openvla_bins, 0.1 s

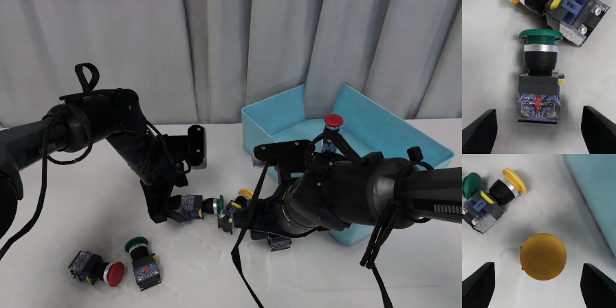R 78 98 622, -8 29 95, 99 -10 12, 66. L -86 77 713, 35 60 72, 6 75 -66, 65. Camera 576, -1 -75 -67

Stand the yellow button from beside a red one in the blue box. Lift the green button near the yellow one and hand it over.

128 128 130 128 128 128 168 129 130 130 127 128 129 168
